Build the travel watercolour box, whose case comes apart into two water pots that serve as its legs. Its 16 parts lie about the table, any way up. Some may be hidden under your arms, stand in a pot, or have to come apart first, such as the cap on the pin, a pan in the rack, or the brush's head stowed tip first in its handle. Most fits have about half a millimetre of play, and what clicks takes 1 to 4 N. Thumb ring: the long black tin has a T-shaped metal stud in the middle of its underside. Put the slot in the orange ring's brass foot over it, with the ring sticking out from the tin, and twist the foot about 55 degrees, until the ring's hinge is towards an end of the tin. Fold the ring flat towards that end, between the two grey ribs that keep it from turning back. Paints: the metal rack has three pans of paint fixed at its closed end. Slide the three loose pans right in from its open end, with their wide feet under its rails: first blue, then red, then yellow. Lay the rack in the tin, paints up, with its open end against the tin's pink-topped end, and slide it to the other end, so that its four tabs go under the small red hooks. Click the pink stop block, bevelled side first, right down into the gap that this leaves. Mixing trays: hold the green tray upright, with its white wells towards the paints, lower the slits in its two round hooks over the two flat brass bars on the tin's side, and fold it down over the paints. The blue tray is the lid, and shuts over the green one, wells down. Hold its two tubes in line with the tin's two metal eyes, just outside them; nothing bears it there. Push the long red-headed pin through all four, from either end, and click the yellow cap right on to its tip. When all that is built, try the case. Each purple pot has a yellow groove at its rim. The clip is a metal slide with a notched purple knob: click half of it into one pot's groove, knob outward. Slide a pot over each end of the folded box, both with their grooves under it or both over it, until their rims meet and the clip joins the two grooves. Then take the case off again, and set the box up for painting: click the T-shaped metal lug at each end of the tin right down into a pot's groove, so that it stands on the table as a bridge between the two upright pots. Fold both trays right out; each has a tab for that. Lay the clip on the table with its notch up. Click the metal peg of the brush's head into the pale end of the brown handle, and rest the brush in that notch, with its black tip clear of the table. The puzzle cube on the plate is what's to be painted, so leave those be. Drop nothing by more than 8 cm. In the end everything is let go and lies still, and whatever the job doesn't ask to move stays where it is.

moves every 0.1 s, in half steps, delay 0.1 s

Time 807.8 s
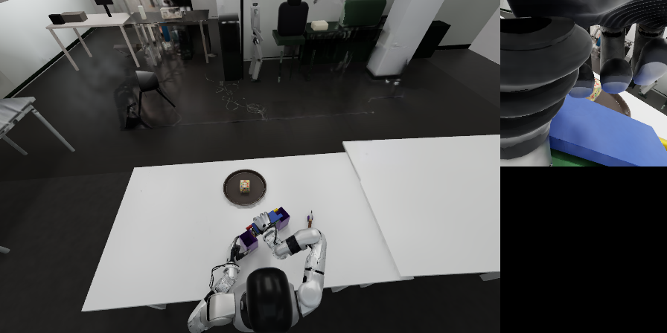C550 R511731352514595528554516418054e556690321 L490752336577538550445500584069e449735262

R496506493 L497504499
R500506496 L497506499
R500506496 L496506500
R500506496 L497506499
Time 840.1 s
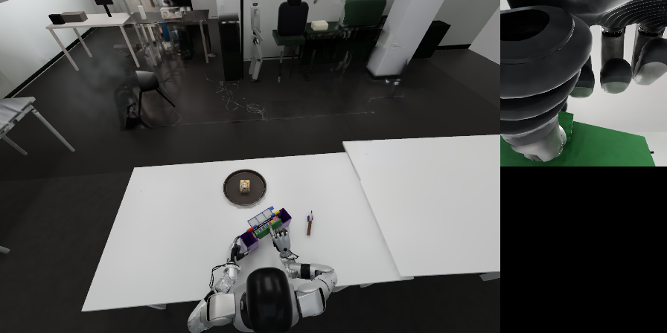C550 R521731347456521588514598484017e572728298 L490752335578538550446500584069e449735262

R504498500 L494504501
L494504501
L494504501
L494504501
L494504501
L494504501
L494504501
L494504501
L494504501
R503500501502500504500 L494504501
R503500501505500506500 L494504501
R503500501508500507500 L494504501
R503500501508502507500 L494504501
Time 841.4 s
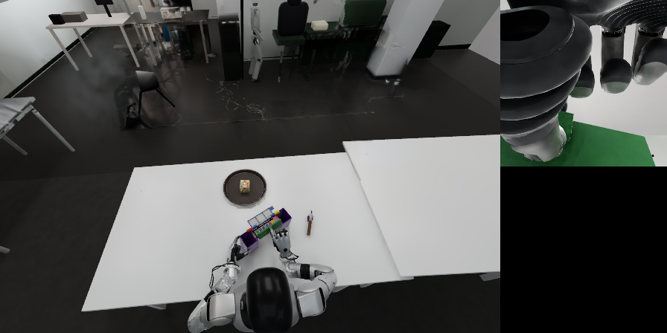C550 R521731347456518588512598486017e572729298 L490752335578538550446500584069e449735262

R501500502508502507500e489520483 L494504501
R501502502507502505500e490522480 L494504501
L494504501
R500500504 L494504501
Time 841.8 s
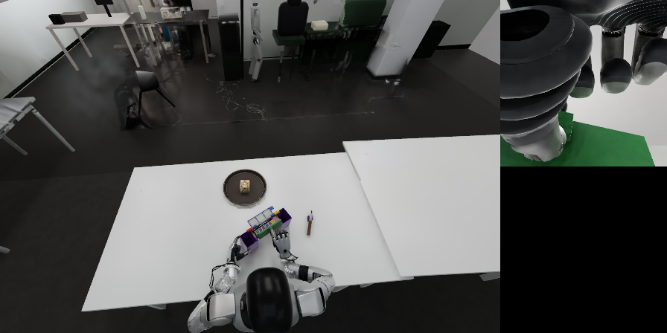C550 R521731347456511589508599491017e570732296 L490752335578538550446500584069e449735262

L494504501
L494504501
L494504501
L494504501
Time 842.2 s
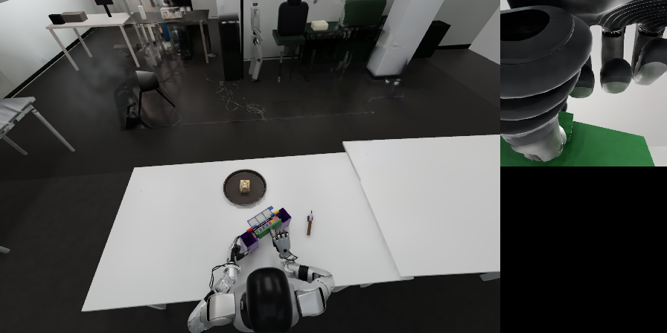C550 R521731347456511589508599491017e570732295 L490752335578538550446500584069e449735262

L494504501
L494504501
L494504501
L494504501
L494504501
L494504501
L494504501
L494504501
R498500501 L494504501
R498498501500500500514 L494504501
R498500501500500500514 L494504501
R498498501501498502506 L494504501
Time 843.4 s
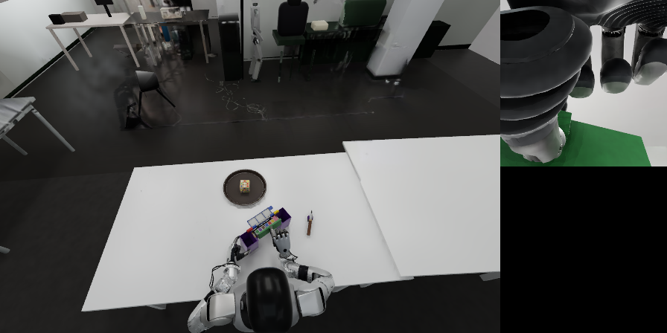C550 R522732348458512590509599491021e570732295 L490752335578538550446500584069e449735262

R493496495502494504500 L494504501
R493496495502494504500 L494504501
R494496496 L494504501
R498498492 L494504501
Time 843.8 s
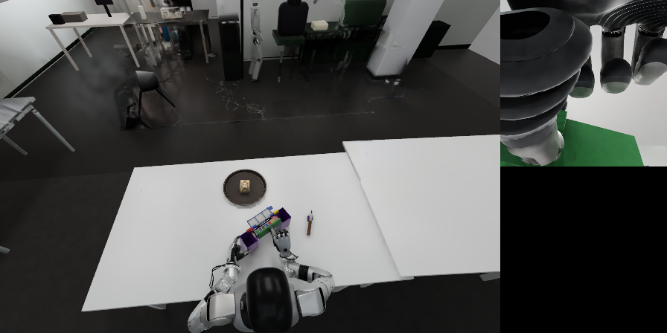C550 R522732348457512589509599491024e570732295 L490752335578538550446500584069e449735262

R502498490 L494504501
R506500486e506510477 L494504501
R509502482e508510471 L494504501
R509496482502500499500 L494504501
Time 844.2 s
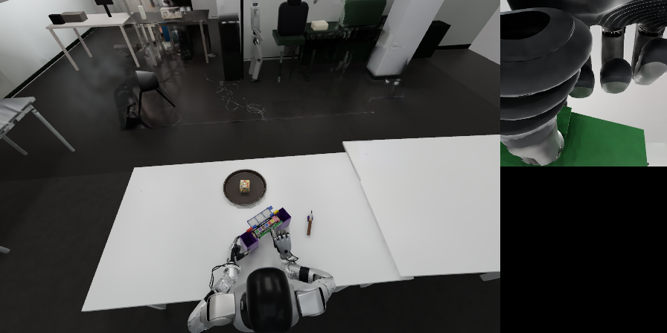C550 R523733346457513589508599489024e571733293 L490752335578538550446500584069e449735262

R509492482501498497500 L494504501
R510494479498498496500 L494504501
R512496479496498496500 L494504501
R510496475492498493500 L494504501
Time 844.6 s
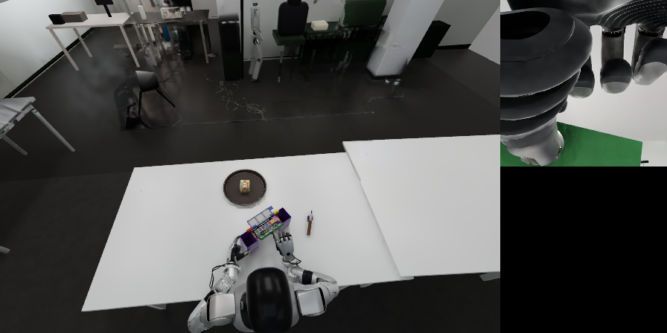C550 R525733343457515589509599488024e574733290 L490752335578538550446500584069e449735262

R510496475489498492500e523490475 L494504501
R504494480493498495500e514494479 L494504501
R504490485496498496500 L494504501
R505486487497500495500 L494504501
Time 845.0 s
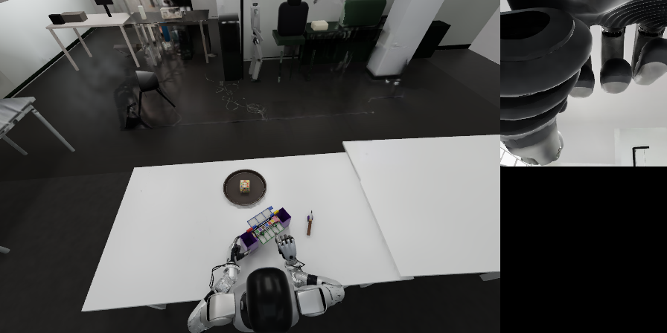C550 R527733340457523587513597481024e577731286 L490752335578538550446500584069e449735262

R508490485495500494500 L494504501
R504494485 L494504501
R504494485496498496500 L494504501
R504492485494498496500 L494504501
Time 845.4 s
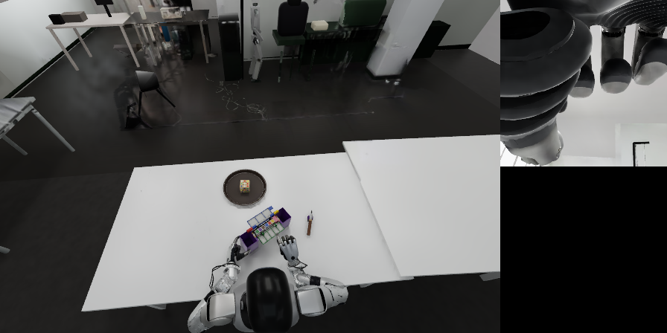C550 R528732338458527587516596478024e580729285 L490752335578538550446500584069e449735262

R503492487496498496500 L494504501
R500494491 L494504501
R497498495 L494504501
R497500495 L494504501
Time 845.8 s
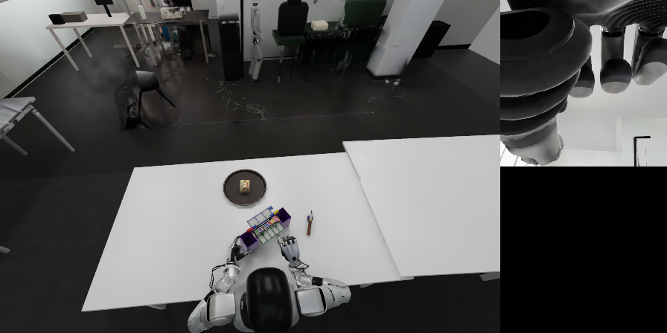C550 R529731337459530586518595475024e581727285 L490752335578538550446500584069e449735262

R497500495 L494504501
R497500495 L494504501
R498500496 L494504501
L494504501
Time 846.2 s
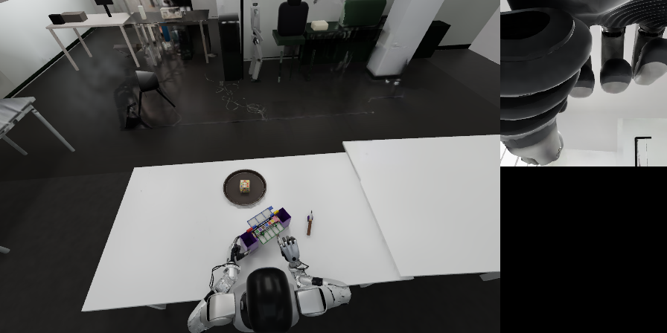C550 R529731337458530586518595476024e581727284 L490752335578538550446500584069e449735262

L494504501
L494504501
L494504501
L494504501
L494504501
L494504501
R498496510494498496526 L494504501
R498492519488496493526 L494504501
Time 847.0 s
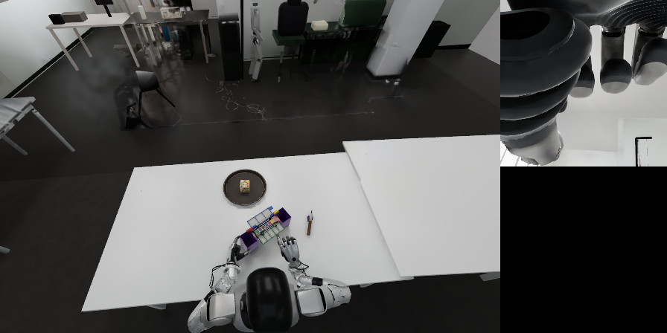C550 R529731337458531586519595475031e582727285 L490752335578538550446500584069e449735262

R495488531480490487513 L494504501
R495490536473488486500 L494504501
R495490540470486484500 L494504501
R497490539467486483500 L494504501
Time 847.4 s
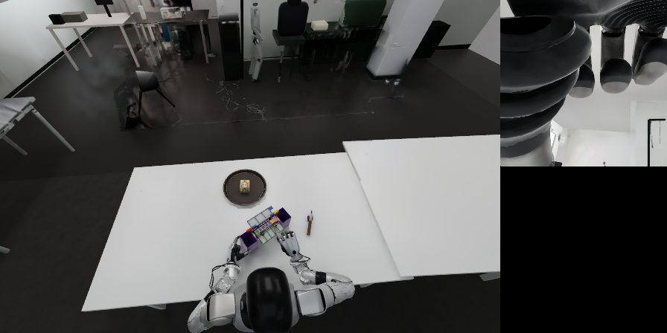C550 R528729342456544579529590466048e584720289 L490752335578538550446500584069e449735262

R498490541467488483500 L494504501
R496488542467488483500 L494504501
R496484551467488483500 L494504501
R499482561466488481500 L494504501
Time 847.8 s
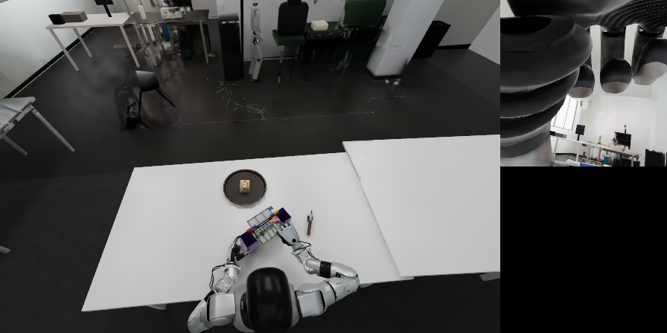C550 R527727348456563564543577453048e587711294 L490752335578538550446500584069e449735262

R499490565469490482500 L494504501
R500496563473494486500 L494504501
R503500556479496490500 L494504501
R504500549485498492500 L494504501
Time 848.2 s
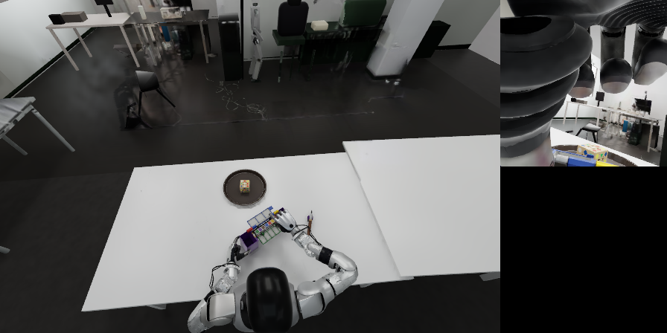C550 R525727358460578548555562444048e585706300 L490752335578538550446500584069e449735262

R504500540488498495500 L494504501
R505502533492500497500 L494504501
R505498529495502498500 L494504501
R503494525496502500500 L494504501
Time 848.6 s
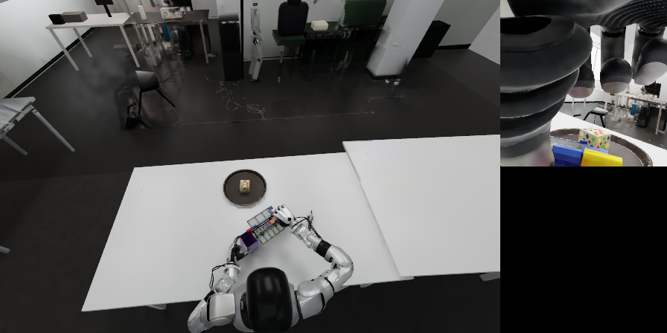C550 R525730363463584540560555442048e582706304 L490752335578538550446500584069e449735262

R502490526496502500500 L494504501
R501492524496502500500 L494504501
R501492524498502501500 L494504501
R504488521 L494504501
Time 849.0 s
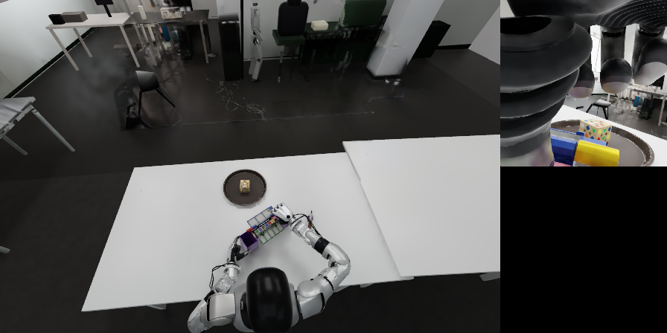C550 R525732365465586536562551440048e581706306 L490752335578538550446500584069e449735262

R504484516 L494504501
R504480513 L494504501
R502478513 L494504501
R502478513 L494504501
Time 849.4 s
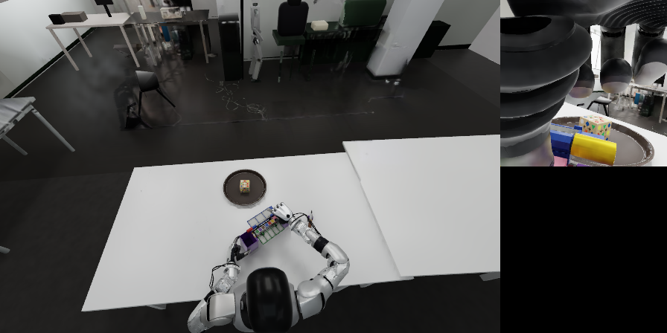C550 R525733366465587536562550440048e580706306 L490752335578538550446500584069e449735262

R502478513 L494504501
R503484510 L494504501
R501488506 L494504501
R499492503 L494504501
